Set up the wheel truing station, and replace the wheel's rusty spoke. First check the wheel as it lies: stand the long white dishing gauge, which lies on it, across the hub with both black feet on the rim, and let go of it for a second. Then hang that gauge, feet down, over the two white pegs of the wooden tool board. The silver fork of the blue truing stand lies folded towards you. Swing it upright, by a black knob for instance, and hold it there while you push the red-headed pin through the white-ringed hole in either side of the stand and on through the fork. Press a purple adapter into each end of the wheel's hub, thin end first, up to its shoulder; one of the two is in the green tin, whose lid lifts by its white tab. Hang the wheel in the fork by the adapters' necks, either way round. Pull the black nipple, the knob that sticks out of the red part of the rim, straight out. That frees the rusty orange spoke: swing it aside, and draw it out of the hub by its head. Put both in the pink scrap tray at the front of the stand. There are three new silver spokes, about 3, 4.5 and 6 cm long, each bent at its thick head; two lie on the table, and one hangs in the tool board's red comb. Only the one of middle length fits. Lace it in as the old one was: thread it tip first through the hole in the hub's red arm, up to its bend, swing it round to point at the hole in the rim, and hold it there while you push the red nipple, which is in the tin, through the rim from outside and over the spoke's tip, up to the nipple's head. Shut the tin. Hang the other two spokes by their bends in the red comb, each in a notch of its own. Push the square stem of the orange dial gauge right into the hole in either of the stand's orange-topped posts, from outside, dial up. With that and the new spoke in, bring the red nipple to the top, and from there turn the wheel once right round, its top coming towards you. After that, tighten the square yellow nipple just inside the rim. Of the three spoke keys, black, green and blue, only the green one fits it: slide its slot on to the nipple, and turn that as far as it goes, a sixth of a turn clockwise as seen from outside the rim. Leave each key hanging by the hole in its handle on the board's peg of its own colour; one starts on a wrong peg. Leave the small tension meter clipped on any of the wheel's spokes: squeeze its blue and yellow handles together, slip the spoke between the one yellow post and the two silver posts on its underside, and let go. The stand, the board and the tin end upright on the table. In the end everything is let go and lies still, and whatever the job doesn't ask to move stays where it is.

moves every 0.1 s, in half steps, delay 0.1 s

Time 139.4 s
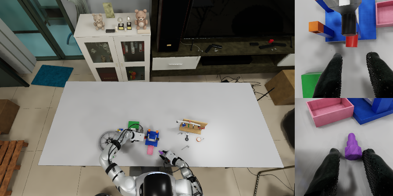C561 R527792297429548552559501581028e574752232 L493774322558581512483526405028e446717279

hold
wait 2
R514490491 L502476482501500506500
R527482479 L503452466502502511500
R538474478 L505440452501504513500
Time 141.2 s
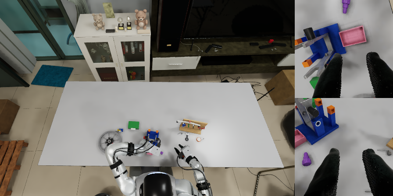C561 R553765305450542576583499555028e581741226 L507759299522597508457517411028e461698286

R565452537504530501500 L540516476503508525500
R567452538504532501500 L538522484505504526500e592516520
R571454538503534503500 L542530487504504528500
R572460535503534503500 L541530489505506526500
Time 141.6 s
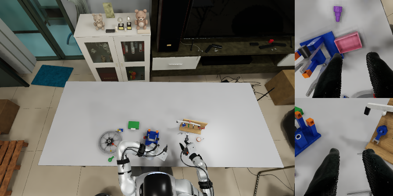C561 R562757311463539584591498541028e583741228 L515763293508599507449510415028e475699290

R551474522502522502500 L538542504507504524500
R529488508500512500500 L536556512505502522500
R516494503 L535562518506502520500
R511494505 L521542517505500513500
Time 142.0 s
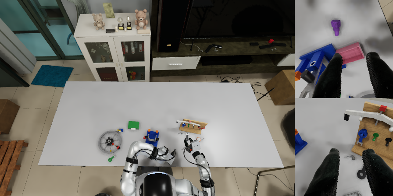C561 R569754314472538588595499531028e583741230 L523770291494599509443504418028e491703289

R509494504 L512538519504500509500
R510494502 L510536519503498507500
R508496502 L513538515503500507500
R506498501 L509532516503500505500
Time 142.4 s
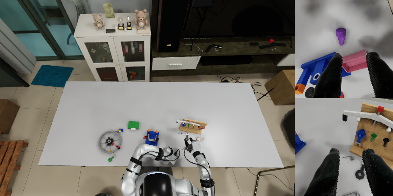C561 R569753315473538588595499530028e584741231 L527777293489599510442502419028e498708287

L505528515
L503524515503500505500
L504520511
L502520511
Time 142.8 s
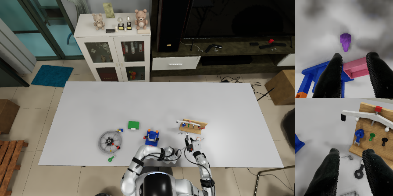C561 R570753315474538588596499529028e584741231 L529781294488599510442501419028e501711285

L501520513503500505500
L502518511
L500512510
L496508509
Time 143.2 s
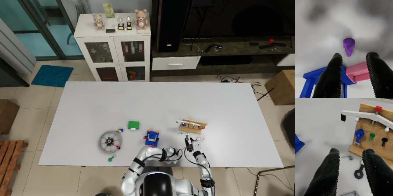C561 R570753315474538588596499529028e584741231 L530783294486599510441500419028e503713284

L494506507
L495506505
L495506505
L495506505
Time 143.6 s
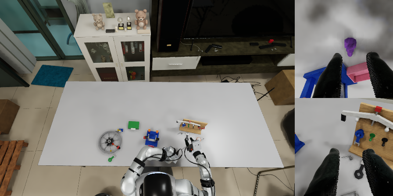C561 R570753315474538588596499529028e584741231 L530783295486598511441501419028e504713284

L495504505
hold
hold
hold
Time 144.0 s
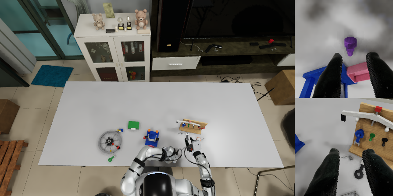C561 R570753315474538588596499529028e584741231 L529784295486598511441501419028e503714284

hold
L500514502
L500526502
L499530506
L500518508
L500514508
